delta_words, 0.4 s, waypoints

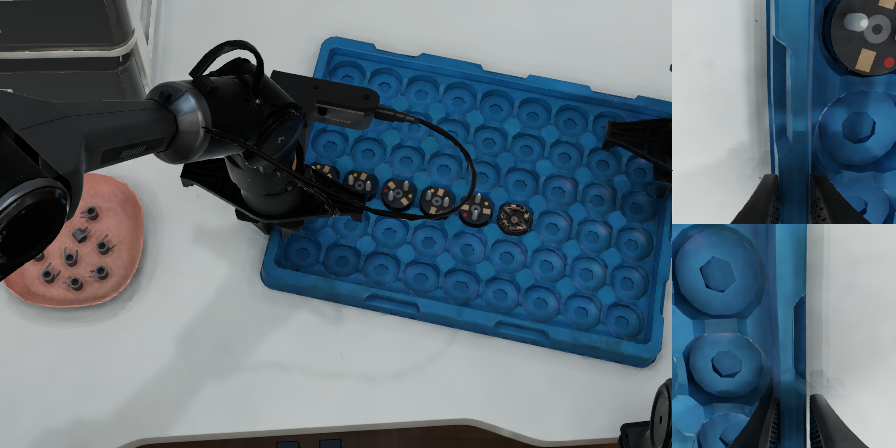R 323 940 458, 0 100 1, 97 0 -23, 12. L -54 941 419, 0 100 1, 98 0 -22, 12. Camera 970, 0 91 40, 100 0 0

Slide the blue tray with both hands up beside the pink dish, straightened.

R left 13 up 1 near 2 ccw 2 close 12 L left 10 near 16 ccw 2 close 12
